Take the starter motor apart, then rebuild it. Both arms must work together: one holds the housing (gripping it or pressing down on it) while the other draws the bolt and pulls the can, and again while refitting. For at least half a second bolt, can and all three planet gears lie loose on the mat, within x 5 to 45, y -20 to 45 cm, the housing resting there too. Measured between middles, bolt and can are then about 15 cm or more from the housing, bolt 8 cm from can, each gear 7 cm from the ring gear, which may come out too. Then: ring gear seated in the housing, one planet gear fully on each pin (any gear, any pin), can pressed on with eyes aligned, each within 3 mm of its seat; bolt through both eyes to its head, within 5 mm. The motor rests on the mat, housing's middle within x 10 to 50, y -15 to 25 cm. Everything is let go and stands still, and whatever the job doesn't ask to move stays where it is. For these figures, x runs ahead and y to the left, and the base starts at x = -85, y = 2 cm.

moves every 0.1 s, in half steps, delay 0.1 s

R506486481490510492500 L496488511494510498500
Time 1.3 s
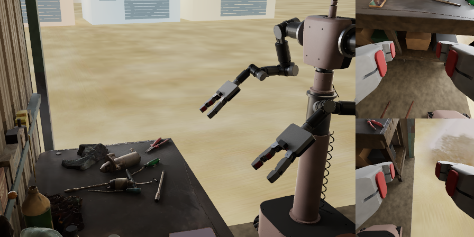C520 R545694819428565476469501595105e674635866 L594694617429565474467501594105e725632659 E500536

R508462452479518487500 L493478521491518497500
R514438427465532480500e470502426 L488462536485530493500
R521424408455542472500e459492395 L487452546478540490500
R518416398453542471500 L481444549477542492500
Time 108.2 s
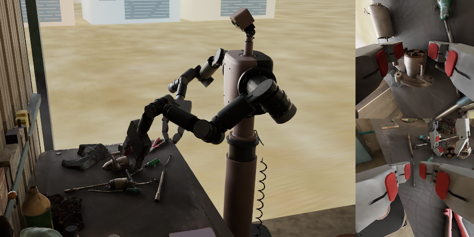C520 R491688691482555419402499521026e532629830 L441701662469579553541561432050e526628580 E500536

R500500500500500500505
R500500500500500500505
R500500500500500500505
hold
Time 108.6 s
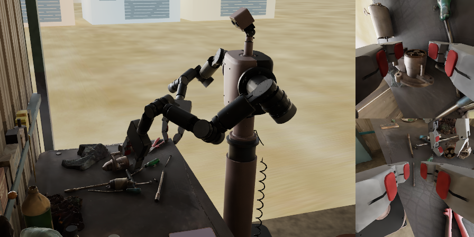C520 R491688691482555419402499521033e532629830 L441701662469579553541561432050e526628580 E500536

hold
hold
hold
R500500500500500500507
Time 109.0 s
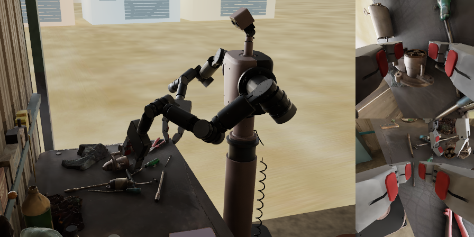C520 R491688691482555419402499521028e532629830 L441701662469579553541561432050e526628580 E500536

hold
hold
hold
hold
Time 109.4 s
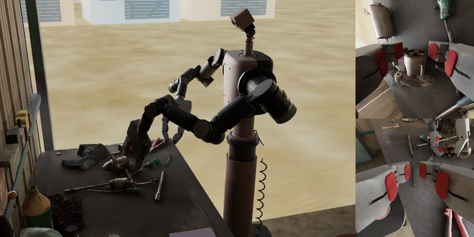C520 R491688691482555419402499521027e532629830 L441701662469579553541561432050e526628580 E500536

R500500500500500500505
R500502500500500500506
hold
hold
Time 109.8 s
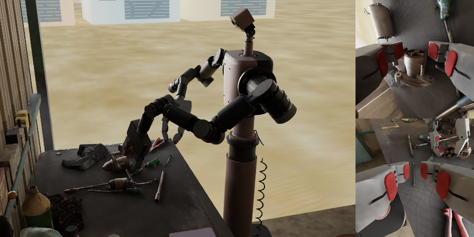C520 R491688691482555419402499521033e532629830 L441701662469579553541561432050e526628580 E500536

hold
hold
hold
R500500500500500500506
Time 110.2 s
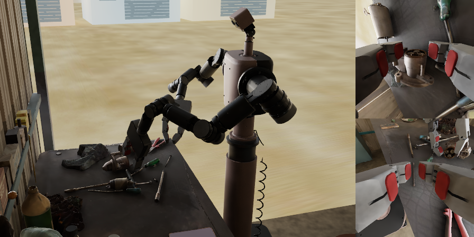C520 R491688691482555419402499521025e532629830 L441701662469579553541561432050e526628580 E500536

R500500500500500500506
hold
hold
L498502500500494500500
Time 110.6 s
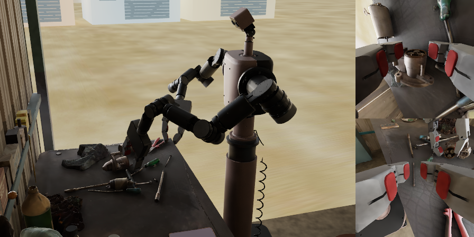C520 R491688691482555419402499521032e532629830 L441701662469579553541561432050e526629580 E500536

L492502501500488500500
L492502501498486500500
R500500500500500500506 L492500501500486500500
R500500500500500500506 L492502501500486500500
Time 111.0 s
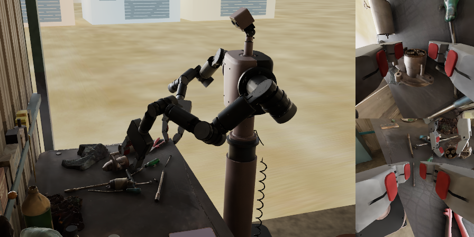C520 R491688691482555419402499521029e532629830 L440701663466579550546561435050e526630581 E500536

L494502501500486500500
L494502501500486500500
L492502501500486500500
L492500501500486500500
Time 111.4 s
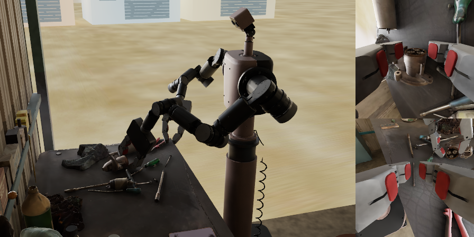C520 R491688691482555419402499521026e532629830 L439701664461579547552561441050e528633583 E500536

R500500500500500500506 L492502501500486500500
R500500500500500500505 L496502502500492500519
L500502500498500500519
hold
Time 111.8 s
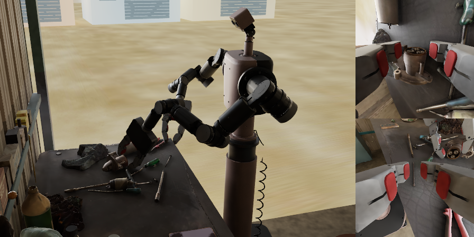C520 R491688691482555419402499521032e532629830 L437701664456579543557561445065e529635585 E500536

hold
hold
R500502500500500500505
R500502500500500500506
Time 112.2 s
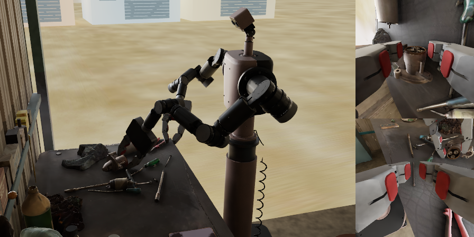C520 R491688691482555419402499521030e532629830 L436701664456579543557561445066e528635585 E500536

R500500502
hold
hold
hold
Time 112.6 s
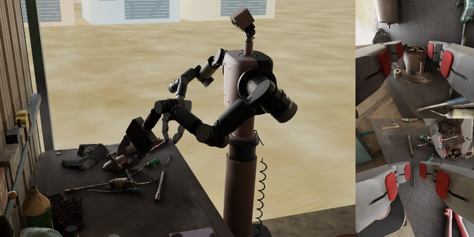C520 R491688691482555419402499521026e532629830 L436701664456579543557561445066e528635585 E500536

R500500500500500500505
R500500500500500500506
hold
hold
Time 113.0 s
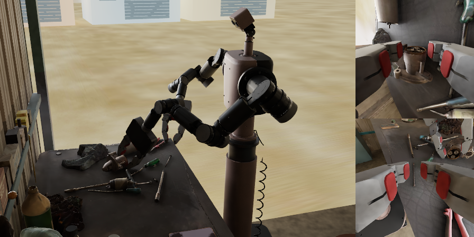C520 R491688691482555419402499521033e532629830 L436701664456579543557561445066e528635585 E500536

hold
hold
R500502500500500500506
R500502500500500500506
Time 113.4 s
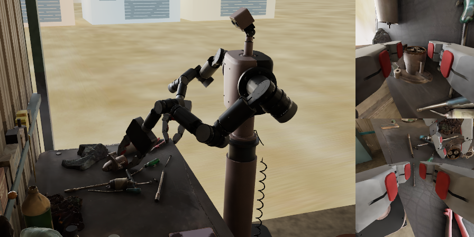C520 R491688691482555419402499521027e532629830 L436701664456579543557561445066e528635585 E500536

hold
hold
hold
hold
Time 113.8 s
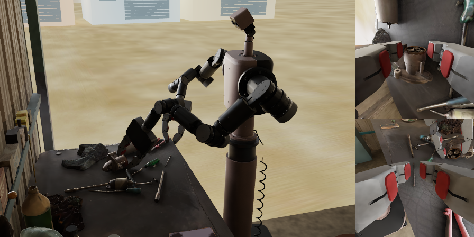C520 R491688691482555419402499521026e532629830 L436701664456579543557561445066e528635585 E500536

R500500500500500500505
R500500500500500500506
hold
hold
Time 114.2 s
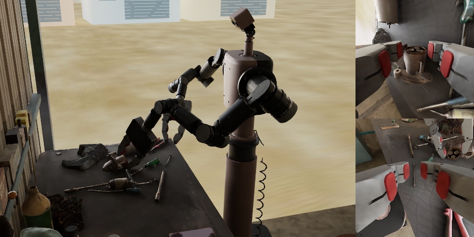C520 R491688691482555419402499521034e532629830 L436701664456579543557561445066e528635585 E500536

hold
hold
R500500500500500500505
R500500500500500500506
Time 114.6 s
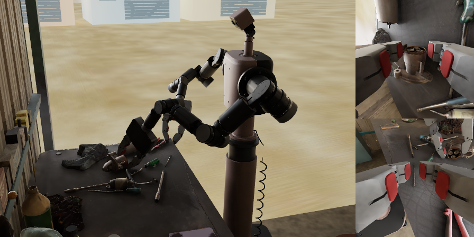C520 R491688691482555419402499521029e532629830 L436701664456579543557561445066e528635585 E500536

hold
hold
hold
hold
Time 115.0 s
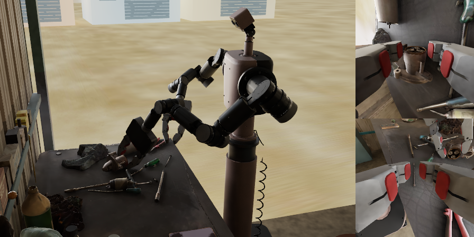C520 R491688691482555419402499521026e532629830 L436701664456579543557561445066e528635585 E500536

R500500500500500500505
R500500500500500500506
hold
hold
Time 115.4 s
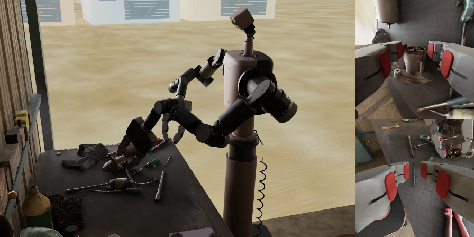C520 R491688691482555419402499521033e532629830 L436701664456579543557561445066e528635585 E500536

hold
hold
R500502500500500500505
R500502500500500500506
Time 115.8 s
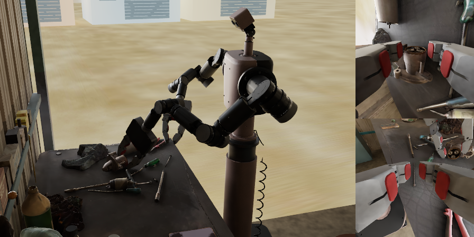C520 R491688691482555419402499521028e532629830 L436701664456579543557561445066e528635585 E500536

R500500500500500500505
hold
hold
hold
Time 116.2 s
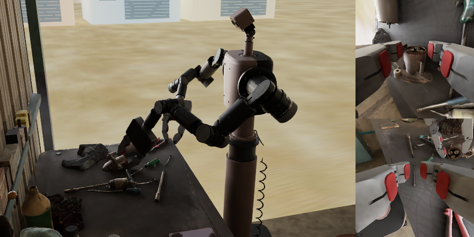C520 R491688691482555419402499521029e532629830 L436701664456579543557561445066e528635585 E500536

hold
R500500500500500500505
R500500500500500500506
hold
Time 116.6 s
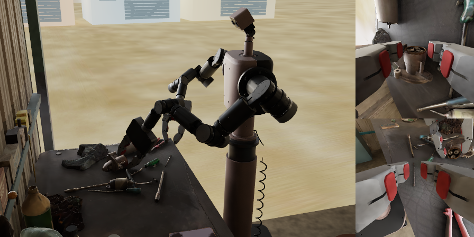C520 R491688691482555419402499521034e532629830 L436701664456579543557561445066e528635585 E500536

hold
hold
hold
hold
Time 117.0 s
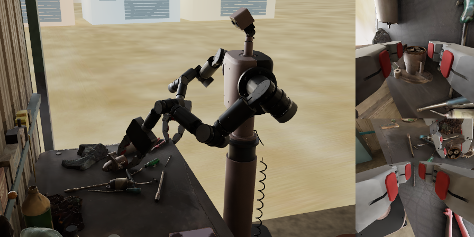C520 R491688691482555419402499521026e532629830 L436701664456579543557561445066e528635585 E500536

R500502500500500500506
hold
hold
hold
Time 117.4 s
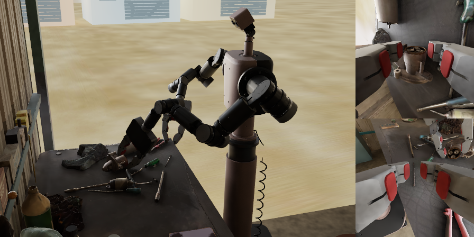C520 R491688691482555419402499521032e532629830 L436701664456579543557561445066e528635585 E500536

hold
R500500500500500500505
R500500502500500500506
hold
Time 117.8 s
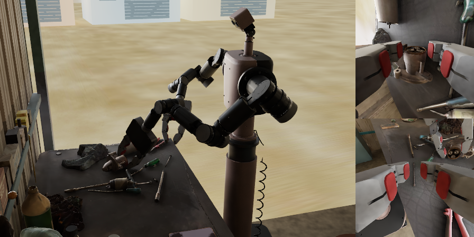C520 R491688691482555419402499521033e532629830 L436701664456579543557561445066e528635585 E500536

hold
hold
hold
R500500500500500500506
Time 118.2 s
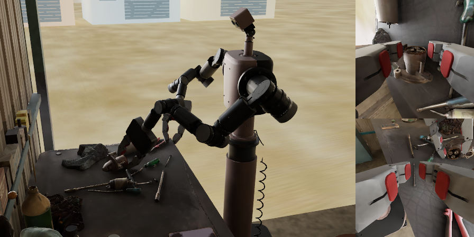C520 R491688691482555419402499521025e532629830 L436701664456579543557561445066e528635585 E500536

R500500500500500500505
hold
hold
hold
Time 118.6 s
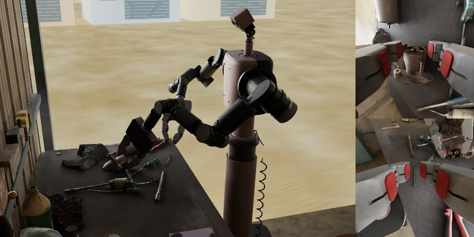C520 R491688691482555419402499521028e532629830 L436701664456579543557561445066e528635585 E500536

hold
R500500500500500500507
R500500500500502500505
hold
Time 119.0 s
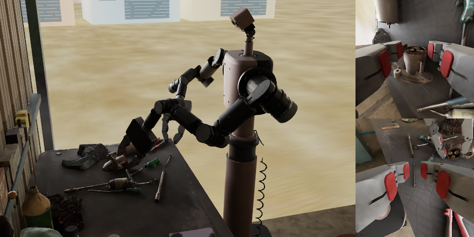C520 R491688691482555419402499521033e532629830 L436701664456579543557561445066e528635585 E500536

hold
hold
hold
R500502500500500500506
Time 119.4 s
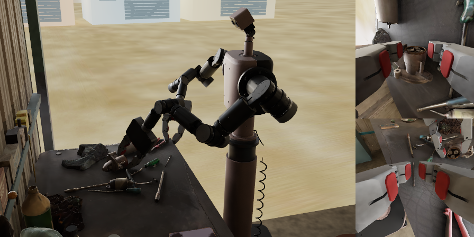C520 R491688691482555419402499522026e532629830 L436701664456579543557561445066e528635585 E500536

R500502500500500500506
hold
hold
hold
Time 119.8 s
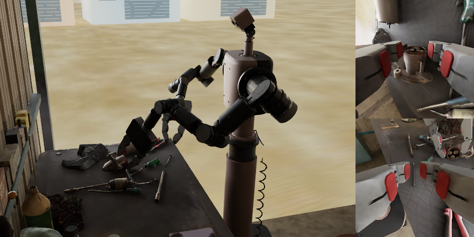C520 R491688691482555419402499522028e532629830 L436701664456579543557561445066e528635585 E500536

hold
R500500500500500500506
R500500500500500500505
hold
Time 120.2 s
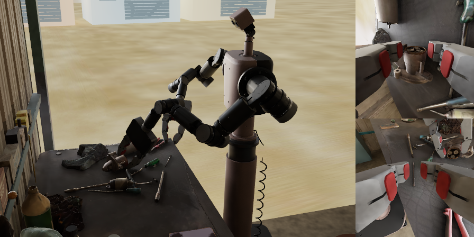C520 R491688691482555419402499522033e532629830 L436701664456579543557561445066e528635585 E500536

hold
hold
hold
R500500500500500500506
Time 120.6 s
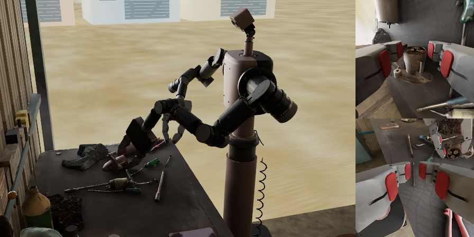C520 R491688691482555419402499522025e532629830 L436701664456579543557561445066e528635585 E500536

R500500500500500500505
hold
hold
hold
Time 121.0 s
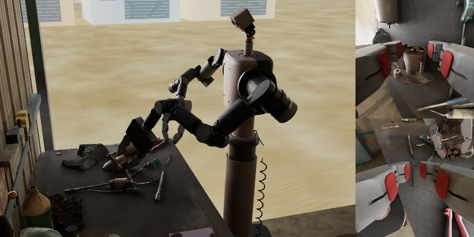C520 R491688691482555419402499522030e532629830 L436701664456579543557561445066e528635585 E500536

R500500500500500500505
R500502500500500500507 L502500504
L503500506500504500500
L505500506
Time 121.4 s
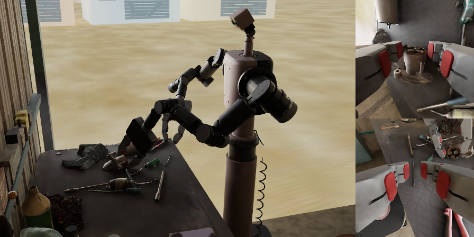C520 R491688691482555419402499522034e532629830 L437701664456579543557561445066e528635585 E500536

L505498506502504500500
L505500508
L505500508500504500500
R500500500500500500505 L504500504
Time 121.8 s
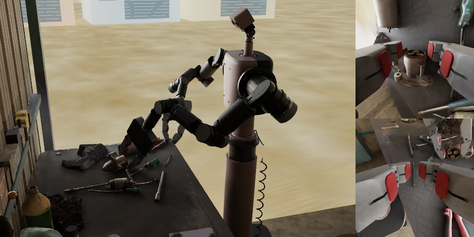C520 R491688691482555419402499522026e532629830 L438701665458579544555561443066e528635585 E500536

R500500500500500500506 Le503506508
R500500500500500500505 Le503508506
hold
hold
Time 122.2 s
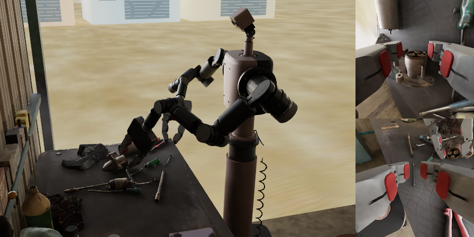C520 R491688691482555419402499522030e532629830 L438701666459579545555561443066e529635586 E500536

hold
R500500500500500500505
R500500500500500500506
hold
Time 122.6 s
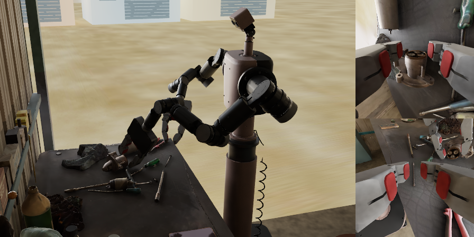C520 R491688691482555419402499522033e532629830 L438701666459579545555561443066e529635586 E500536

hold
hold
hold
R500500500500500500505
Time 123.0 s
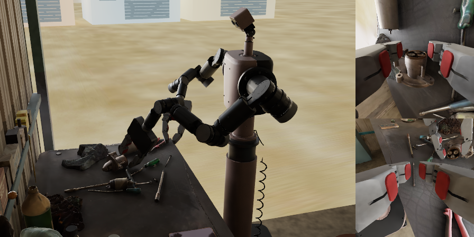C520 R491688691482555419402499522025e532629830 L438701666459579545555561443066e529635586 E500536

R500500500500500500506
R500500500500500500505
hold
hold
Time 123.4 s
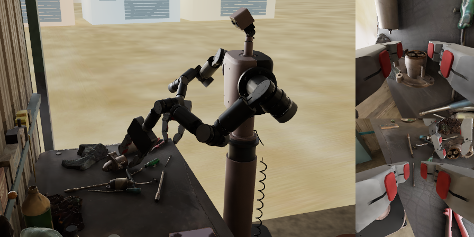C520 R491688691482555419402499522033e532629830 L438701666459579545555561443066e529635586 E500536

hold
hold
R500502500500500500506
R500502500500500500505
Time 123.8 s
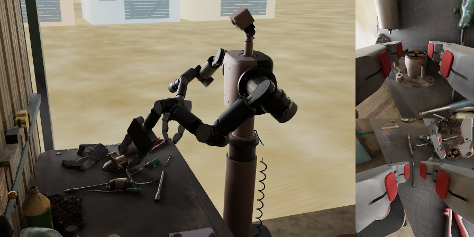C520 R491688691482555419402499522030e532629830 L438701666459579545555561443066e529635586 E500536

hold
hold
hold
R500500500500500500505
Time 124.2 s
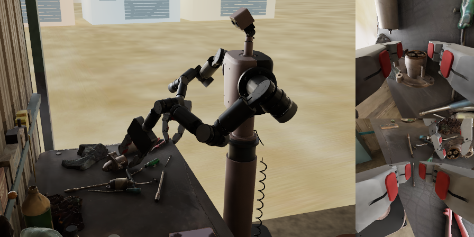C520 R491688691482555419402499522025e532629830 L438701666459579545555561443066e529635586 E500536

R500500500500500500506
hold
hold
hold
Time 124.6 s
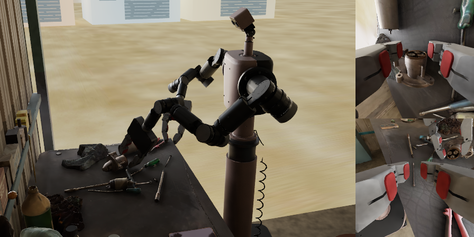C520 R491688691482555419402499522032e532629830 L438701666459579545555561443066e529635586 E500536

hold
hold
R500500500500500500505
R500500502500500500506
